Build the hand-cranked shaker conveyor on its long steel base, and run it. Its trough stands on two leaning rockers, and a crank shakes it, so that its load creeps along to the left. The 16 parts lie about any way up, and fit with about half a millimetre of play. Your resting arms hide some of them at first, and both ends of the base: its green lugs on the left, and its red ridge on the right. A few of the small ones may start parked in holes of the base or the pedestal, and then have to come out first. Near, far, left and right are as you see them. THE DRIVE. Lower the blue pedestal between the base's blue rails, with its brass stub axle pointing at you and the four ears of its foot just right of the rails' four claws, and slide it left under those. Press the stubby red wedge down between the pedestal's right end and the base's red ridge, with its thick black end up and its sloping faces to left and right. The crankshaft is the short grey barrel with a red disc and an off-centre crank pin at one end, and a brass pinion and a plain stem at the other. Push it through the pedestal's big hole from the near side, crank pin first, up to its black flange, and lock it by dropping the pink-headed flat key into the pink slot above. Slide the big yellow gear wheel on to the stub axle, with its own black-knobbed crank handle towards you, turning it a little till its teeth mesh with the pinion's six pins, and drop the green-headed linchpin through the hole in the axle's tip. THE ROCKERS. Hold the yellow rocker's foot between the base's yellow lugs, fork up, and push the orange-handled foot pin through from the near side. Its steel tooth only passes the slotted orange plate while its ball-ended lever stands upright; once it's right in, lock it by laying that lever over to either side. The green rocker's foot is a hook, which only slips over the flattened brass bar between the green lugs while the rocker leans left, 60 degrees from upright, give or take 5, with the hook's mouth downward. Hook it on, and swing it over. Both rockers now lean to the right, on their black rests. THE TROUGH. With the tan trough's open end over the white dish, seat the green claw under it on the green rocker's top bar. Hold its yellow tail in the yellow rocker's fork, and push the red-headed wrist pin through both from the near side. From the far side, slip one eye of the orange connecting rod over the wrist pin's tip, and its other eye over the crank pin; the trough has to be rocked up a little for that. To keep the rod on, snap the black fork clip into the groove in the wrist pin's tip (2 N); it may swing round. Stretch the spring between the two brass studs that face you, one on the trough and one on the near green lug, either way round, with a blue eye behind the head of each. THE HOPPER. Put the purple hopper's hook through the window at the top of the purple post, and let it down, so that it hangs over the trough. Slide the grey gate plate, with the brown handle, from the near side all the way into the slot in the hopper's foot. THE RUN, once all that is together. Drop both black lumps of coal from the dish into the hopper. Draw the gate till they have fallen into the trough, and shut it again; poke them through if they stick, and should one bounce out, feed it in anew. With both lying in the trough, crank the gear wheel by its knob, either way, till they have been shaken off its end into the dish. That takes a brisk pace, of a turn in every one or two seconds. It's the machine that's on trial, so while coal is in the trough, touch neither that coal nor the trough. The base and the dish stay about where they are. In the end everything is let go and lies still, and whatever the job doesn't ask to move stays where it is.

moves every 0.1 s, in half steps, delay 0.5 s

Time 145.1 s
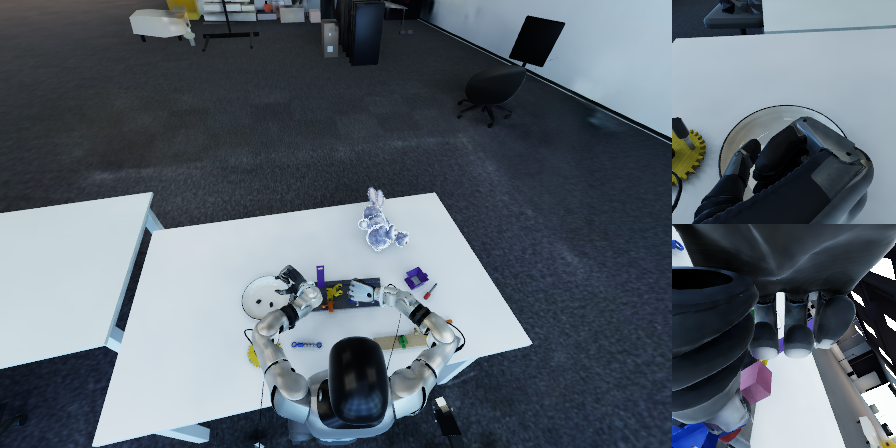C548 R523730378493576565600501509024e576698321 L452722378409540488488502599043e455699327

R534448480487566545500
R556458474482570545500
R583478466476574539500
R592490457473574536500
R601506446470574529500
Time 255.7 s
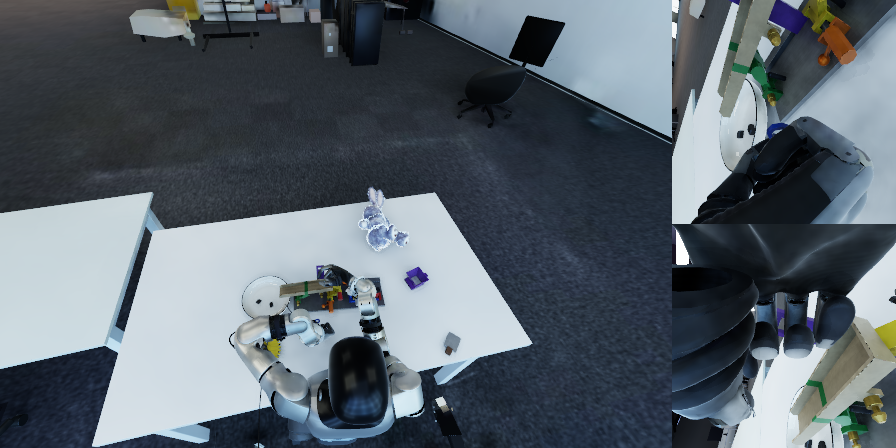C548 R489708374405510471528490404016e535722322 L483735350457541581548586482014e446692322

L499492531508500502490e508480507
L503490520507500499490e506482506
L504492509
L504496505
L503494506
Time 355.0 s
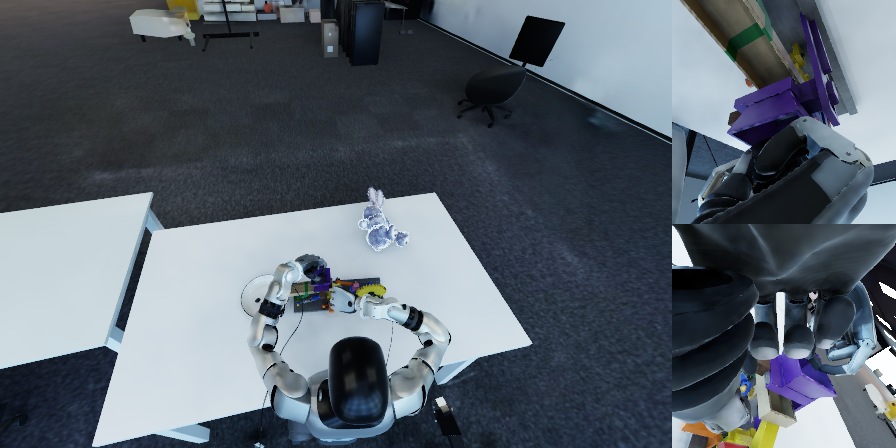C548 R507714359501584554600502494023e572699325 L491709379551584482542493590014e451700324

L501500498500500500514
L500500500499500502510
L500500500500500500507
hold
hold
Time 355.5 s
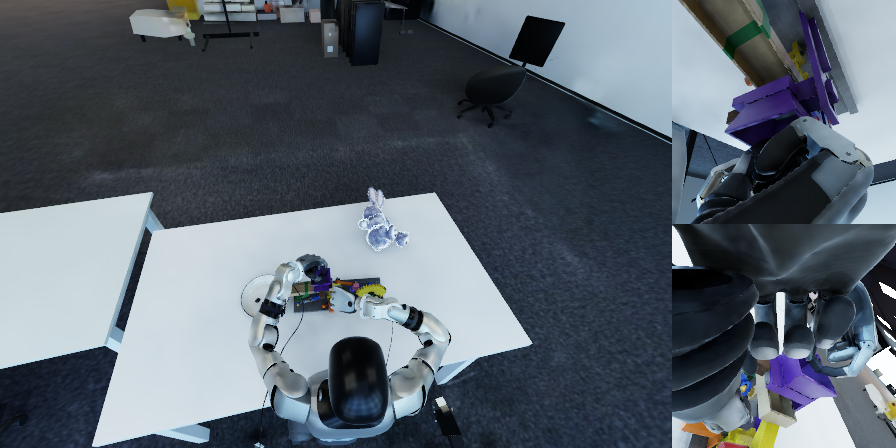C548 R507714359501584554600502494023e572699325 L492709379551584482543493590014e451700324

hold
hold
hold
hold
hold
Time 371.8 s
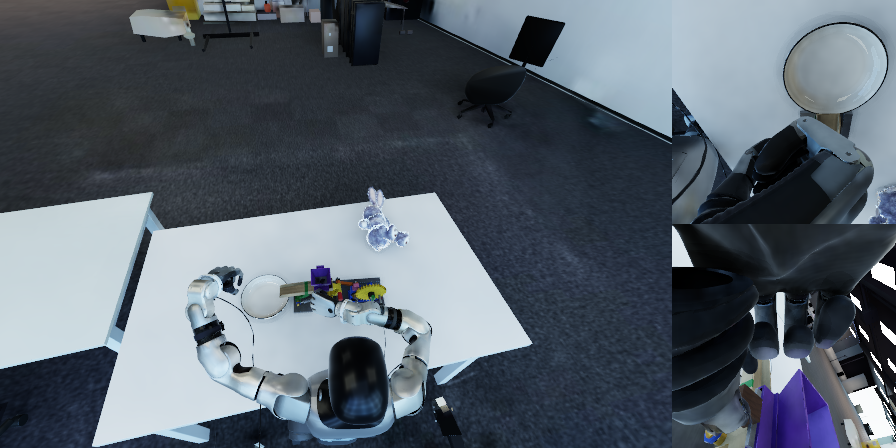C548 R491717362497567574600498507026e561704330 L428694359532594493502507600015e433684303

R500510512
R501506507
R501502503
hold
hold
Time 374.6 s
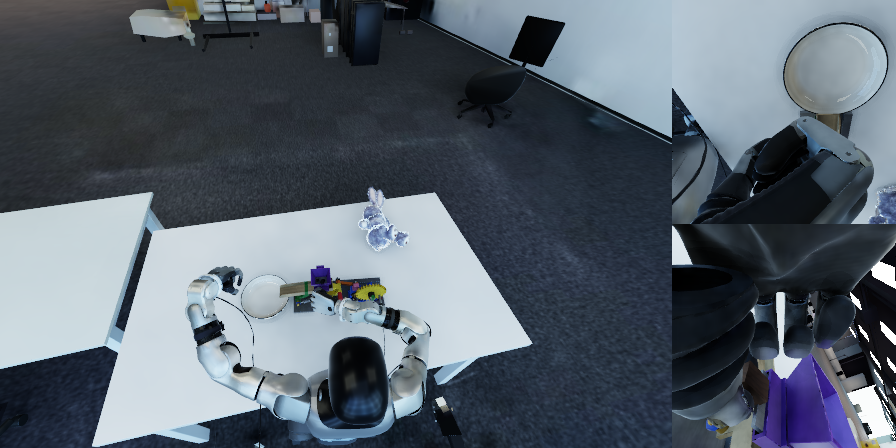C548 R491721364497567574600498507017e560705330 L428694359532594493502507600015e433684303

R502500480
R500500484
R500500484
R501500482
R500500484497498501490
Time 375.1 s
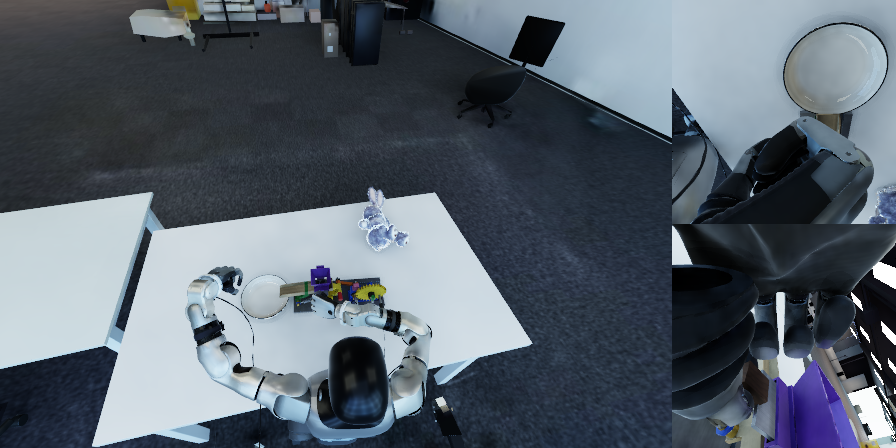C548 R492721362497567574600497507017e561706329 L428694359532594493502507600015e433684303

R500500484
R501500482
R501500482
R500500488
R498500495
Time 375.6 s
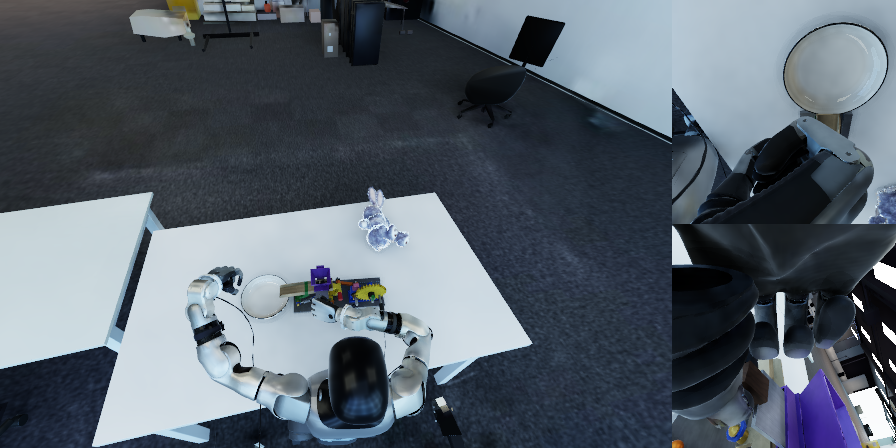C548 R492721358497567574600497507017e562707329 L428694359532594493502507600015e433684303

hold
hold
hold
hold
hold
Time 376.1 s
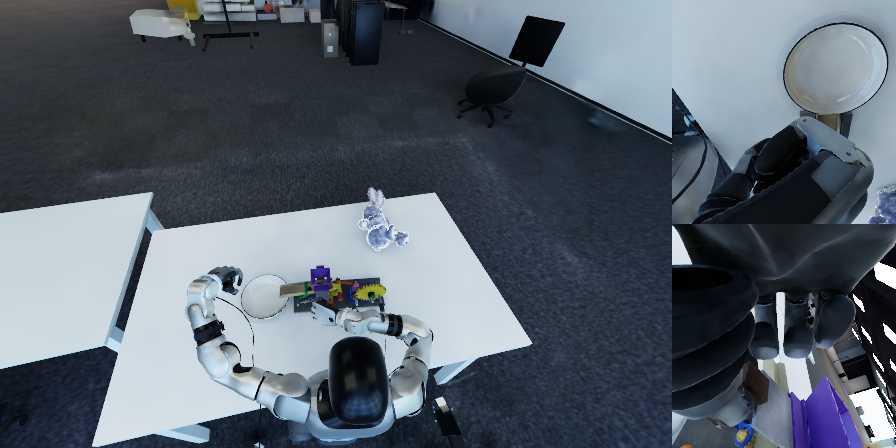C548 R492721356497567574600497508017e562707328 L428694359532594493502507600015e433684303

hold
hold
R501498503
R502498505
R500498512
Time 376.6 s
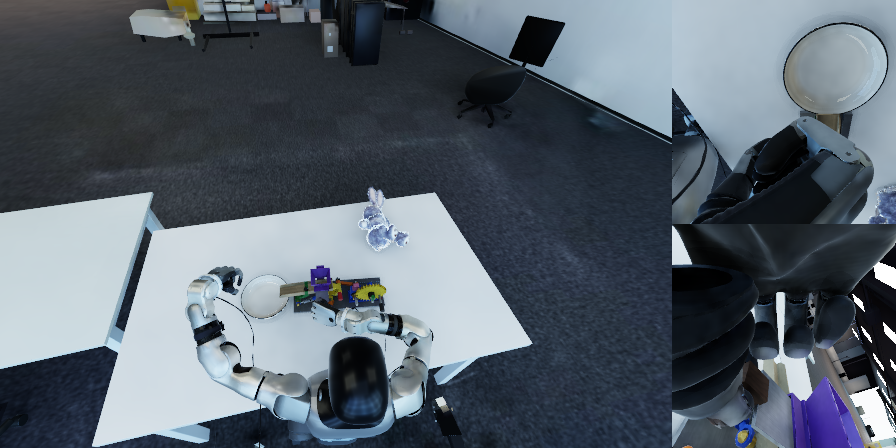C548 R492721356496568574600497508017e562707328 L428694359532594493502507600015e433684303

R500498516
R502498517
R501498519502502501490
R501498519
R501500519
R501500519503504499490
R500500521
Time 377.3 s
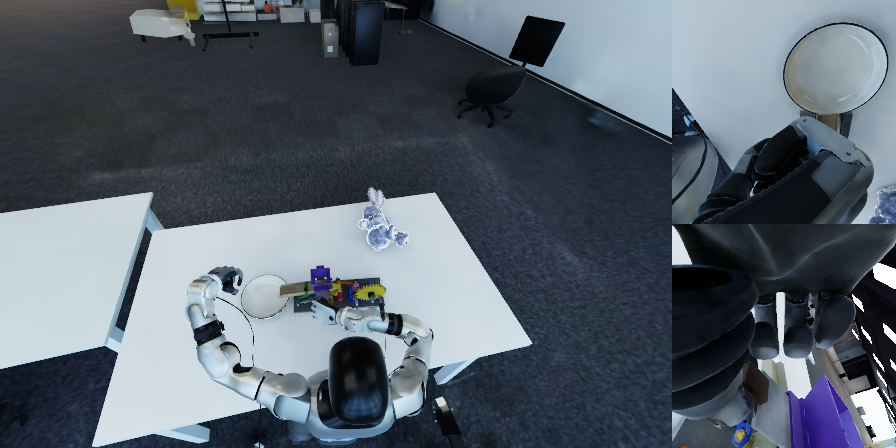C548 R492721358496568573600498508017e562707328 L428694359532594493502507600015e433684303

R501500519
R500500521
R502500522504504497490
R503500520505504496490
R503500520504504497490
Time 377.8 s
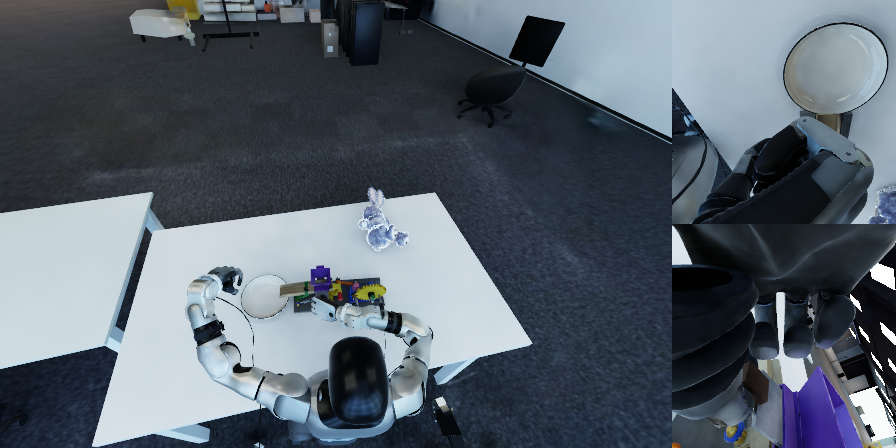C548 R492721361495568573600499507017e562706329 L428694359532594493502507600015e433684303

R502500522504504497490
R502498522
R503498515
R503500511
R502500508
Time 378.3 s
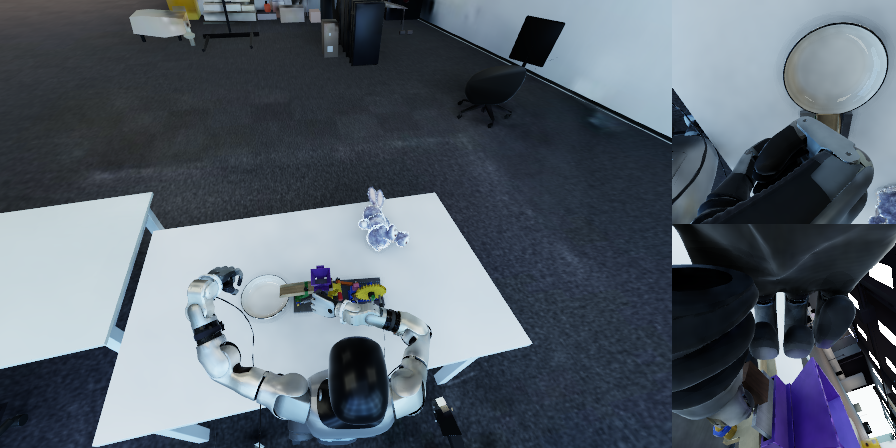C548 R491721364496568574600499506017e561706329 L428694359532594493502507600015e433684303

R503500506
R503500506
R503498506
R503498506
R503500506
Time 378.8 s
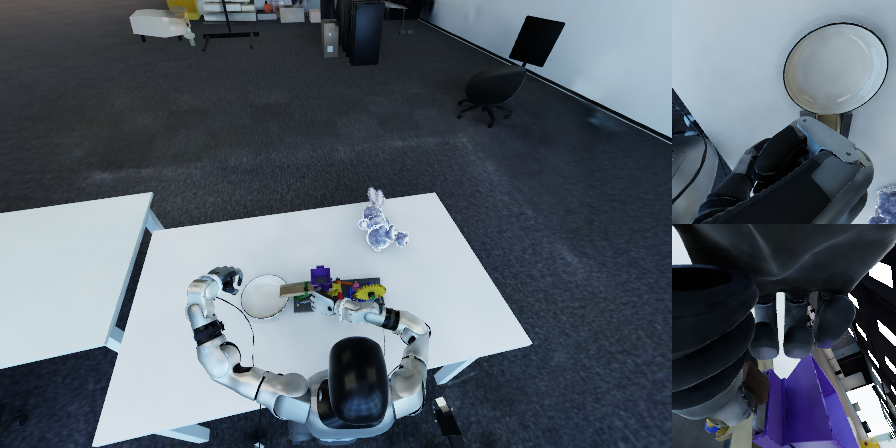C548 R491721365496567574600499506017e560706330 L428694359532594493502507600015e433684303

R503500504
R503498504
R503498504
R503498504
R503498504502502501518
R503498504502502501518
R503498504502502501514
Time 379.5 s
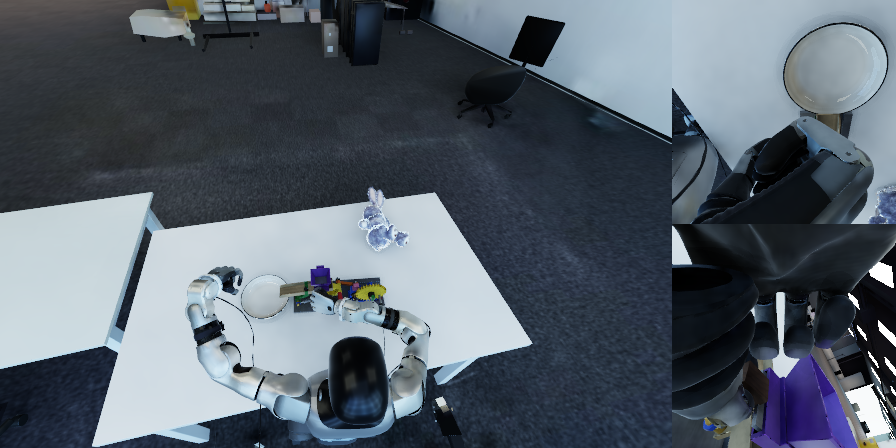C548 R491721365497567574600498506017e560706330 L428694359532594493502507600015e433684303

R497500496499498502505
R497500496
R497500496
R497500496
R497500496
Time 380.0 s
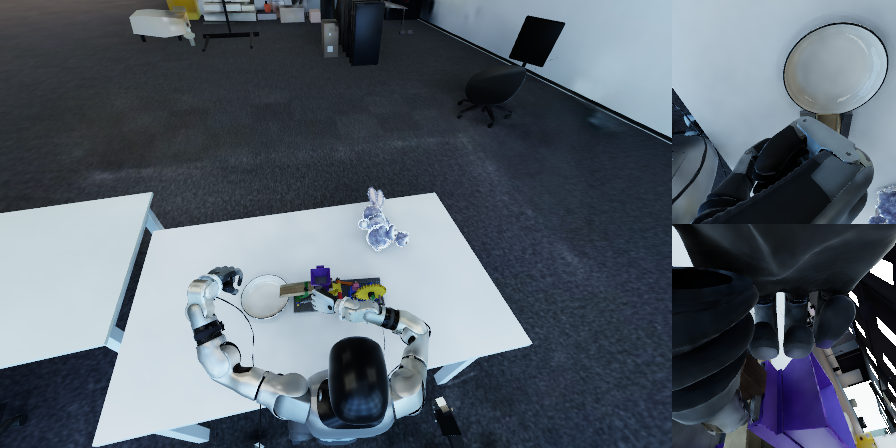C548 R492721367499566575600497503027e560705330 L428694359532594493502507600015e433684303

R497500496
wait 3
R500492488
R501484478
R502472467
R502466463
R515470472499500502496
R528476483497502505500
R557488504494506511500
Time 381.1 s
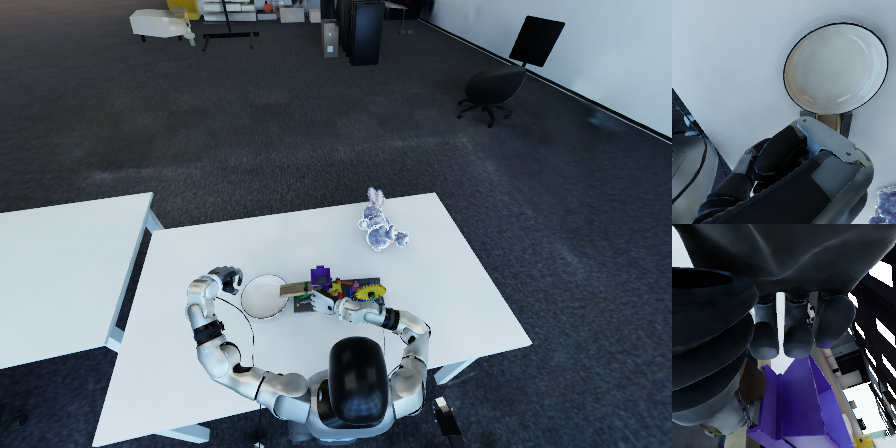C548 R492720365498566575600498504028e561705330 L428694359532594493502507600015e433684303

R575496514492508514500
R602502522493508517500
R613504519495506518500
R629508507500502512500
R630510496503498506500e572476398
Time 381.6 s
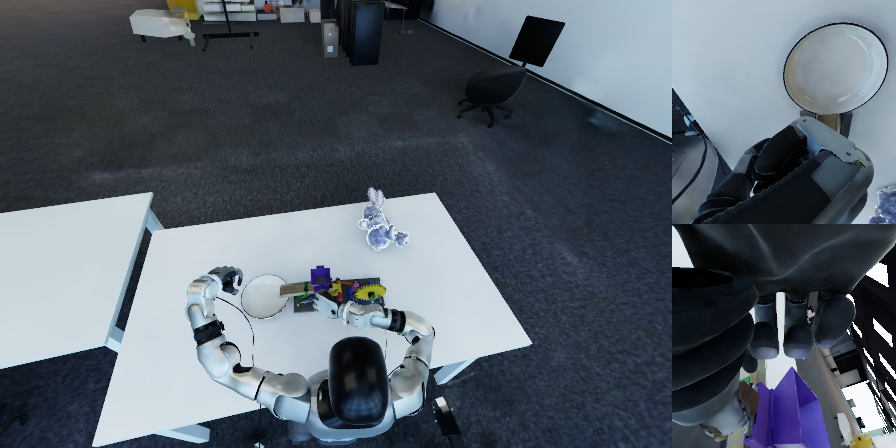C548 R497715360498567574600501502028e567704326 L428694359532594493502507600015e433684303

R624516482505490496500e557464401
R615520474506484489500
R593530476505484487500
R568540480502484488500
R541540493502488492500
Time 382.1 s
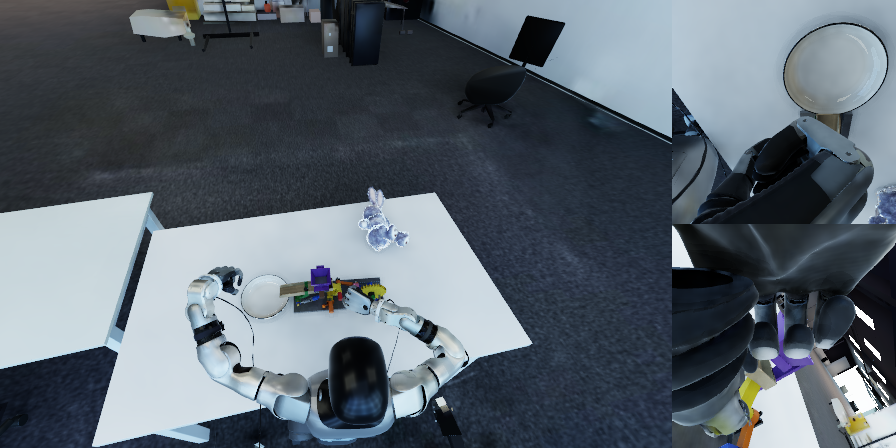C548 R527720363496571570599510496028e584700309 L428694359532594493502507600015e433684303

R530544499499494493500
R518534501
R512520500
R509510500
R507508499
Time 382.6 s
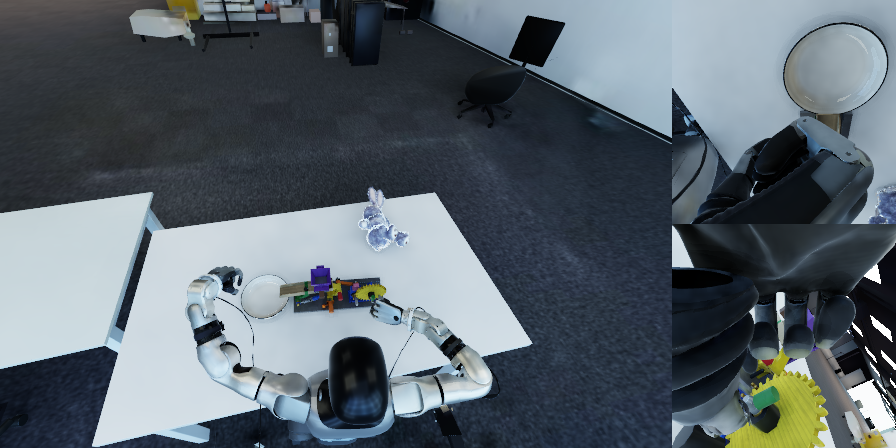C548 R543727358493571570600503507028e590695296 L428694359532594493502507600015e433684303

R507508499
R504508500
R504506500
R504504500
hold
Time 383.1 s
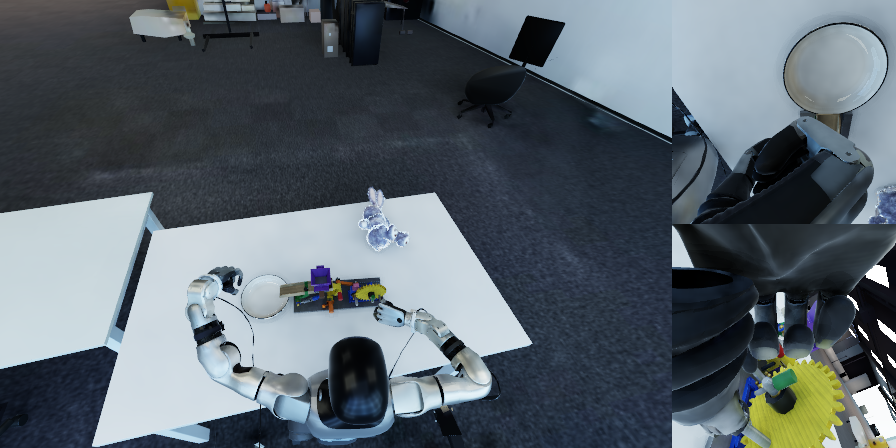C548 R544730358493571570600502508028e590696296 L428694359532594493502507600015e433684303

hold
hold
hold
R501506503
R500510504502500501500
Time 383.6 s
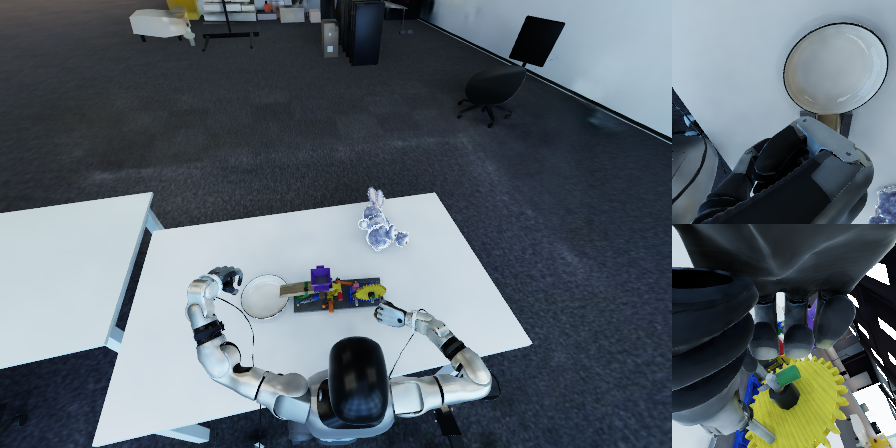C548 R545731358494572569600502507028e590697296 L428694359532594493502507600015e433684303

R499514506
R498514508
R498516508
R498514508
R498512508
R495512509
R495512509
R496508507
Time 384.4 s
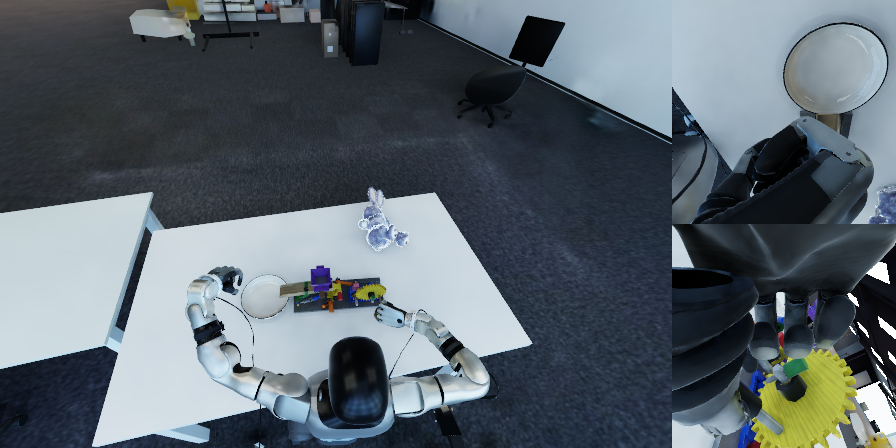C548 R545734359494572570600502507028e590699297 L428694359532594493502507600015e433684303

R496502503
R496498503
R495496502
R495496502
R495496502
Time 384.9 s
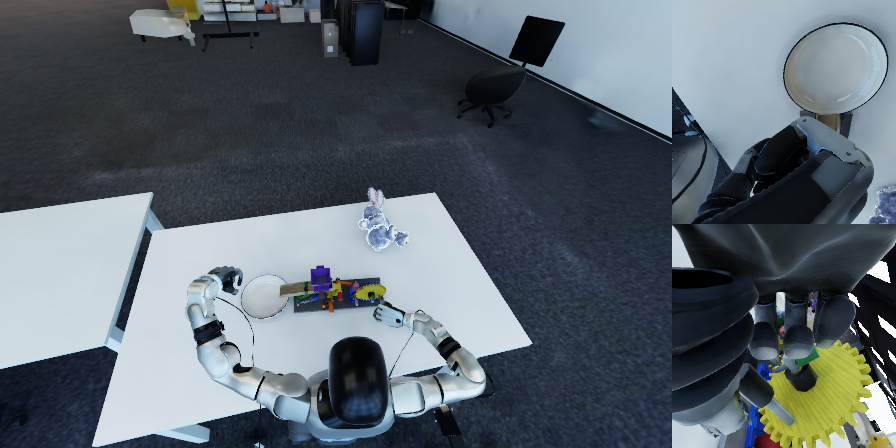C548 R545737360494572569600501507028e589701298 L428694359532594493502507600015e433684303

R496498500
hold
hold
hold
R498500499500502500493
R500500500500502500493
